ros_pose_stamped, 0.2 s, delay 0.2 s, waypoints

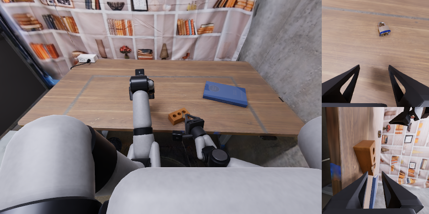R 454 -68 51, 94 27 -21, 20 6 98, 34. L 591 157 86, 66 8 -75, 12 -99 0, 73. Base. Camera 62 58 541, 69 0 -72, 0 -100 0
right_pose: {position: {x: 0.4544, y: -0.0683, z: 0.0511}, orientation: {x: 0.467, y: 0.624, z: 0.502, w: 0.376}}
right_gripper: {position: 0.0343}
left_pose: {position: {x: 0.5906, y: 0.1571, z: 0.0858}, orientation: {x: -0.934, y: -0.054, z: -0.354, w: 0.021}}
left_gripper: {position: 0.0728}
base: {forward: 0.0000, left: 0.0000, turn_left: 0.000}

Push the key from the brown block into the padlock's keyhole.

right_pose: {position: {x: 0.4619, y: -0.0608, z: 0.0477}, orientation: {x: 0.467, y: 0.624, z: 0.502, w: 0.376}}
right_gripper: {position: 0.0348}
left_pose: {position: {x: 0.5909, y: 0.1571, z: 0.0859}, orientation: {x: -0.932, y: -0.053, z: -0.357, w: 0.014}}
left_gripper: {position: 0.0734}
base: {forward: -0.0002, left: 0.0000, turn_left: 0.000}
